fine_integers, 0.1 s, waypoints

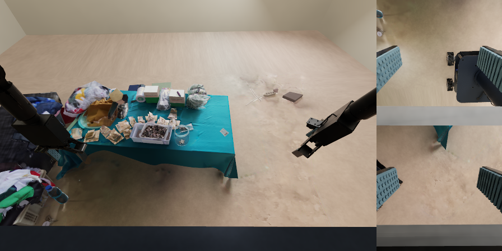R 467 -396 522, 25 3 -97, 68 -72 15, 84. L 437 401 479, 2 -2 -100, -3 -100 2, 84. Base. Camera 109 -2 1028, 66 0 -75, 0 -100 1
46736,-39618,52151,28245,11492,3723,8440,43687,40131,47865,31192,-418,370,8440,0,0,0

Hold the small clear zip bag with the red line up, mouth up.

46708,-39588,52136,28261,11492,3726,8440,43684,40162,47865,31191,-394,370,8440,471,90,2
